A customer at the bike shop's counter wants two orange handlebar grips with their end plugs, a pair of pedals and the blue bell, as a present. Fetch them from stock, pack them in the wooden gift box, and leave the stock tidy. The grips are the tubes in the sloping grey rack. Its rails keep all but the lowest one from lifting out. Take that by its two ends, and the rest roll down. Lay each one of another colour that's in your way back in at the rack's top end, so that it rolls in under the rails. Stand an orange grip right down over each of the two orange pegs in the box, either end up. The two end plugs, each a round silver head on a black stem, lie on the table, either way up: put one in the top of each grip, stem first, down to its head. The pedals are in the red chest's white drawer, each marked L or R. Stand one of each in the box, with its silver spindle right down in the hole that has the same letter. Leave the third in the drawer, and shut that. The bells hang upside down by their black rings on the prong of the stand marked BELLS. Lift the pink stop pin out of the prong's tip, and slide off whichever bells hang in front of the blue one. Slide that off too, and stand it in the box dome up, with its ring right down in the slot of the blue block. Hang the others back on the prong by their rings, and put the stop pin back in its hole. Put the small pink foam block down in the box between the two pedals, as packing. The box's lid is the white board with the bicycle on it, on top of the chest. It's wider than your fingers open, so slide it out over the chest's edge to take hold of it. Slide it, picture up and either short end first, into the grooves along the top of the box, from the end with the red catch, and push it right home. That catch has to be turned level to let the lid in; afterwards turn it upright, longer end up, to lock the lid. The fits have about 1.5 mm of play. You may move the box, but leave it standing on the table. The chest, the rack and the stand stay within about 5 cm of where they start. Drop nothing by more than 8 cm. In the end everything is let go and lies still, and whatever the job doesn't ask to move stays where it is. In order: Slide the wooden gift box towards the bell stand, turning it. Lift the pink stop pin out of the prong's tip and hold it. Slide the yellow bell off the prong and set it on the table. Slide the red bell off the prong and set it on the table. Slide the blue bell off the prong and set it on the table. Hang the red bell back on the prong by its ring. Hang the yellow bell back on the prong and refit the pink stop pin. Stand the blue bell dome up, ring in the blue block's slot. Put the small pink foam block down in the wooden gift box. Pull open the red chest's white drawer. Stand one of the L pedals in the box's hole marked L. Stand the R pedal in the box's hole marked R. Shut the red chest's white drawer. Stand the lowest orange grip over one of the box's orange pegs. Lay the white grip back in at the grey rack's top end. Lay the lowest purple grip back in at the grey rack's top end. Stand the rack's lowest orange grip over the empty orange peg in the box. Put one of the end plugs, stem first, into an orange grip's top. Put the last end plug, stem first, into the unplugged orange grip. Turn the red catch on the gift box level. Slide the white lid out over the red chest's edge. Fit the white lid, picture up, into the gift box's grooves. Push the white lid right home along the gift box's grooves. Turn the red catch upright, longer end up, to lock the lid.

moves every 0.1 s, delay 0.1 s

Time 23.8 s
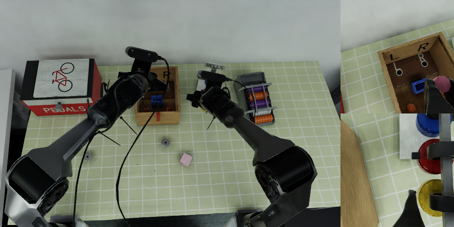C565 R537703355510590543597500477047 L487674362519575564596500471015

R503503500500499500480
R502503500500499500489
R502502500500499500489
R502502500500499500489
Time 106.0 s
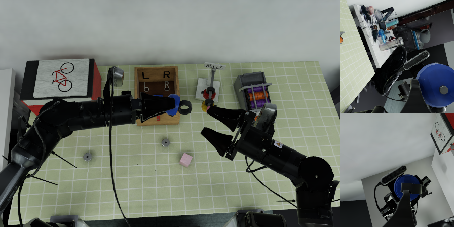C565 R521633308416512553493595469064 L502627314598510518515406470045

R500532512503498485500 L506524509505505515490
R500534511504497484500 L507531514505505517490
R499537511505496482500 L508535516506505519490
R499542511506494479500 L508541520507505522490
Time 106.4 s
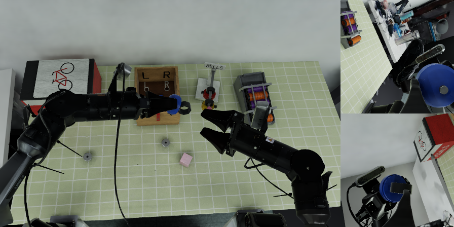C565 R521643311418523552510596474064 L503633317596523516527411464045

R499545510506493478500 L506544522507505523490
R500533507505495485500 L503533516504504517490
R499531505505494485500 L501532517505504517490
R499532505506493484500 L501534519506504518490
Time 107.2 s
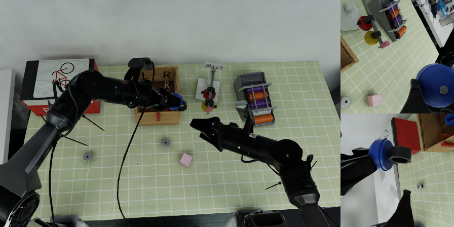C565 R521662314423545545546588491064 L505653330582556513554432451045

R500529501505492486500 L495531522505502517490
R500531500505490485500 L494533525506501518490
R500526500505491487500 L494528521505501516490
R500526499505491487500 L492529524506500517490
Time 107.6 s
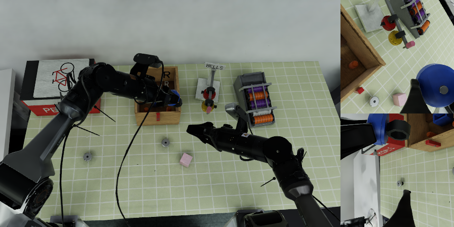C565 R520671315427555541560580500064 L503662337571568516564446445045

R500528499506490486500 L491530527507500518490
R500525499505491488500 L492525523506500515490
R501526499505490487500 L490526526507500517490
R501527498506488486500 L488527529508500518490
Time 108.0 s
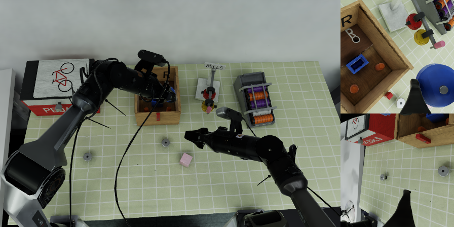C565 R520678314431562537570571512064 L501670345559578520571461442045

R500524498504490488500 L490522524507499515490
R501525497505489487500 L487523527507499516490
R501526496506488486500 L486524531508498518490
R501522497505490489500 L488519526507498515490
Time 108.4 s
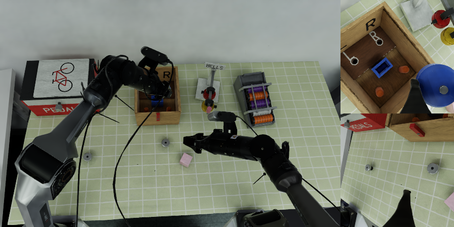C565 R520686313436569533577559526064 L497678354544586527576480439045

R501524496505488488500 L489524524506498515490
R501526496506486486500 L489529524505498515490
R502529495507483484500 L492534520502499513490
R503530494508482484500 L494538514499499511490
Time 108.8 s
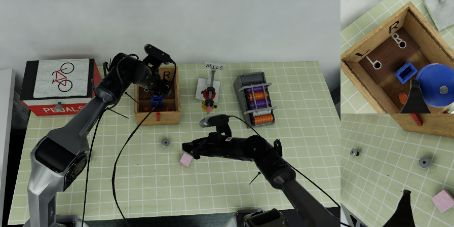C565 R520692312441575529579546541064 L494686362530590532579495439045

R503529494508481484500 L497538508497499508490
R502528493508481485500 L499535505496499506490
R502527493508481485500 L499526504497499504490
R503526493508481485500 L499519504498499503490
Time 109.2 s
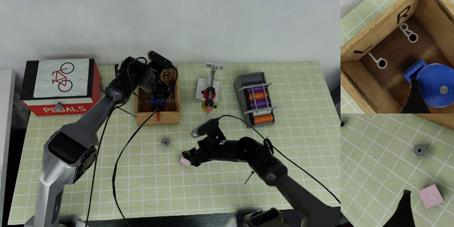C565 R521700310448581525574529561064 L494698363523593527579498439045

R503525494507480486500 L498510503
R503523494507481487500 L498504503
R502518495505486490500 L498501503
R502516495504488492500 L498501503
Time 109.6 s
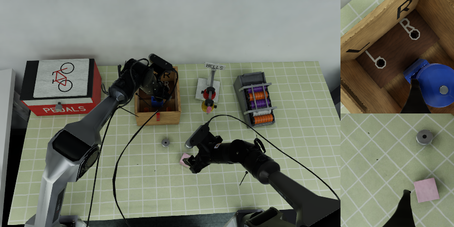C565 R521707309454586522562514577064 L494702364522594526579498439045

R502514496503490493500 L498501503
R502514496503489493500 L498501503
R502511496502492494500 L498501503
R502511496503492494500 L498500503
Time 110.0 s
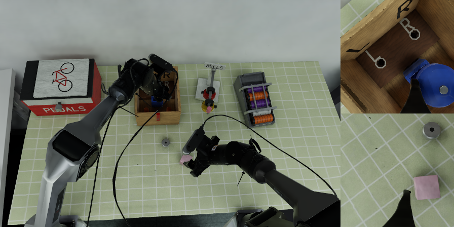C565 R521710308457588521554506584064 L494702364522594526579498439045

R502512495503491494500 L499500502
R502512496502492495500
R502510496501493496500
R502507497501496497500
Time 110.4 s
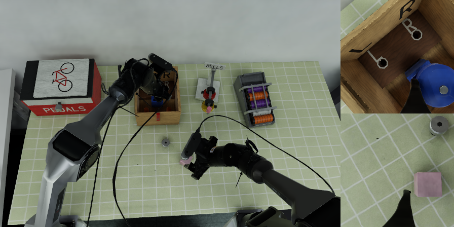C565 R522712307460589520547501588064 L493702364521594526580499439045

R501506497500498498500
R501505498
R501505498
R501505498
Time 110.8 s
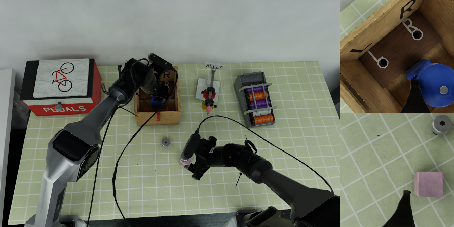C565 R522712307460589520545500589064 L493702364521594526580499440045

R501504498
R501504498
R501504498
R501504498
R501504498
R501504498
R501504498
R501504499
R501503499
R501503499
R501503499
R501503499
R501503499
R501503499
R501503499
R501503499
R501502499
R501502499
hold
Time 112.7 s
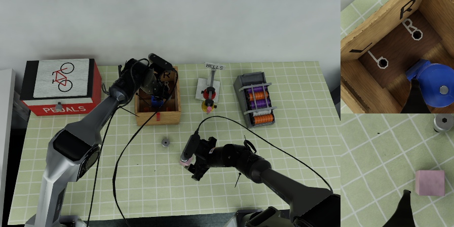C565 R522713307461590520544500590064 L493702364521594526580499439045

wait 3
L499502500
L499503500
L498504500
L497506500
L497505500
L498502500
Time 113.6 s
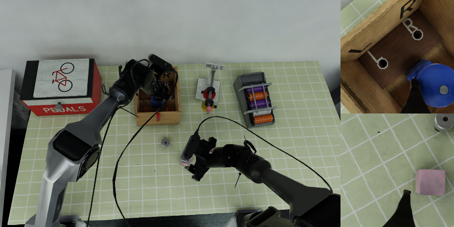C565 R522713306461590520544500590064 L493703364521594527580499440045

L498502500
L498504500
L498505500
L498506500
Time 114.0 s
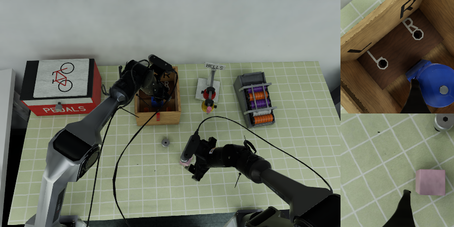C565 R522713306461590520544500590064 L493704364521594527580499440045

L498508500
L498509500
L498508500
L498509500
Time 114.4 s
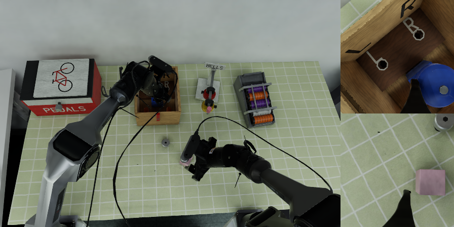C565 R522713306461590519544500590064 L493705364521594527580499440045

L498510500
L497510500
L497511500
L498512499
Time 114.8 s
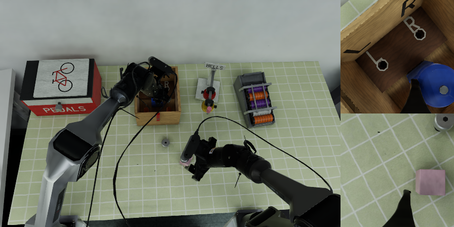C565 R522713306461590519544500590064 L493706365521594527580499440045

L498512499
L498511499
L498511499
L498511499
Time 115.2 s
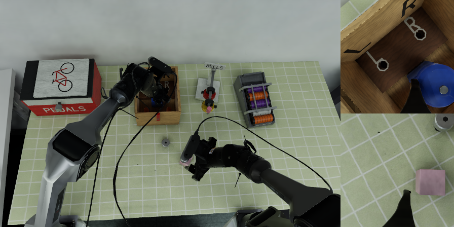C565 R522713306461590519544500590064 L493706365522594528580500440045

L498511499
L498511499
L498511499
L500500500500500500490
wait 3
L499497499
L499493499
L499489499499501501490
L498485498
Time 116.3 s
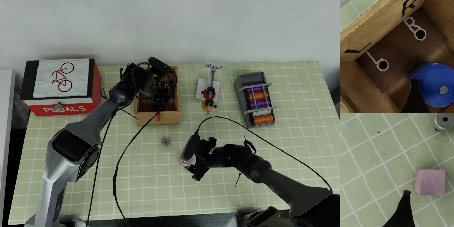C565 R522713306461590519544500590064 L493706365522594528580500440045

L497484498
L497486498499501501490
L497491498
L498495499
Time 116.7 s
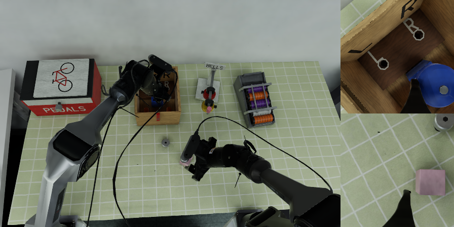C565 R522713306461590519544500590064 L493703364521594527580499439045

L498500499
L498501499
L498501499
L498500499
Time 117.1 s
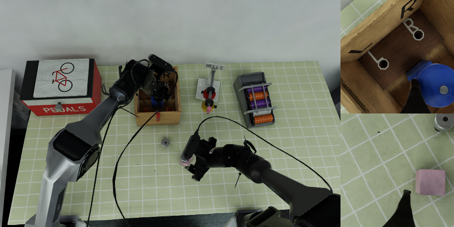C565 R522713306461590519544500590064 L493703364521594527579499439045

L498499499
L498498500
L498498500
L498498500
L498498500
L499498500
L499497500
L499497500
L499497500
L499497500
L499498500
L499497500
L499497500
L499498500
L499497500
L499497500
L499498500
L499497500
L499497500
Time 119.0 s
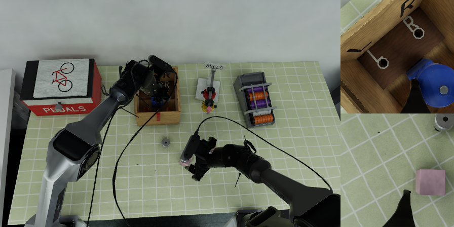C565 R522713306461590520544500590064 L493704364521594526579500439045

L500498499
L499498500
L499497500
L499497500
L499499500
L499501500499499501490
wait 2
L498501500
L498502499
L498505499
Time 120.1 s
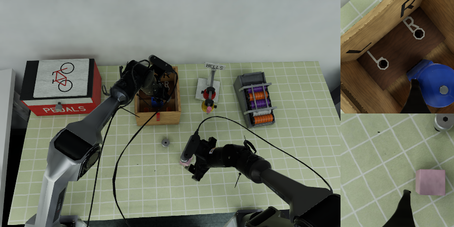C565 R522713306461590520544500590064 L493705364521594526579500439045

L498508499
L498510499
L498512499
L499509499
L499509499
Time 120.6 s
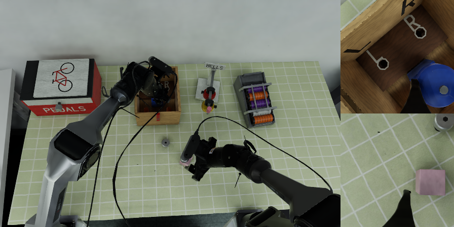C565 R522713306461590520544500590064 L493707364520594526579500439045

L499509499
L499507499
L499505500
L499504500
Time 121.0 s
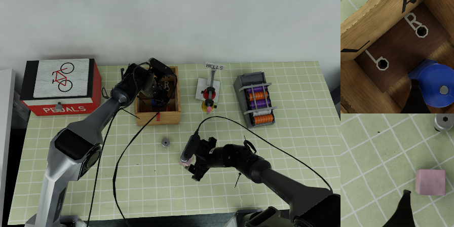C565 R522713306461590520544500590064 L493708364520594526579500439045

L499503499
L499502499
L499502499
L499502499
L499502499
L499502499
L499502499
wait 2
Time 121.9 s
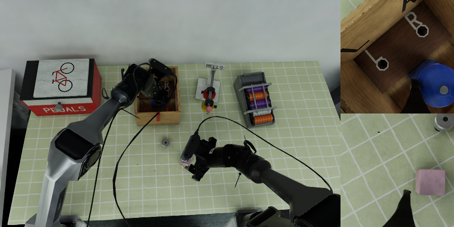C565 R522713306461590520544500590064 L493709364520594526579500439045

hold
hold
R497506502 L499500500500500500514
R495513505500501500500 L499500500500500500507
R493517507
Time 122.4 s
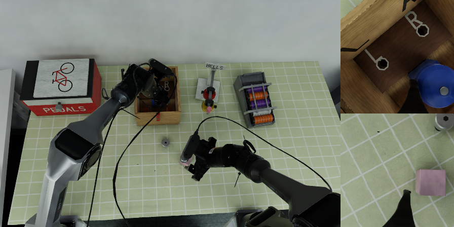C565 R522715307461590519544500590064 L493709364520595526579500439051

R492517507501502500500 L501498500
R492516505 L501498501
R493515504 L501498501
R494512504 L501487501
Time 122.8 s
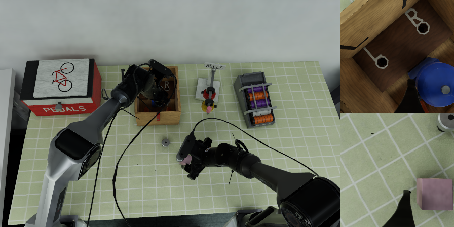C565 R520720308462590520546499589064 L492710364519595525579500439052

R495509503 L501477501
R496505502 L500463501502500498500
R498502501 L498454500503500497500
L498459500503500498500
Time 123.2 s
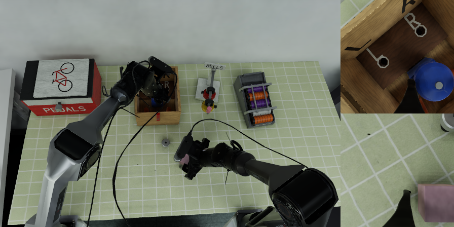C565 R518723309462590521546499589064 L492706364520595525579500439052

L485468504503497498500
L471477507502494498500
L460481509502492499500
R499500500500500501461 L457482510502491498500
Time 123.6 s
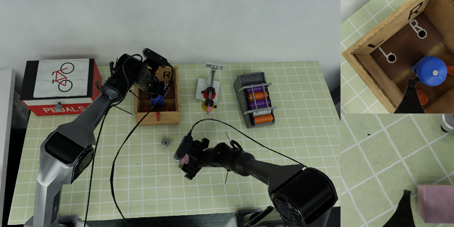C565 R518724309462590521546499589064 L487695365520594529581500442052

R499500500500500501461 L458482508502491498500
R499500500499500500475 L459481507503491498500
R500500499499500500494 L472485505502494498500
L472485503503494498500
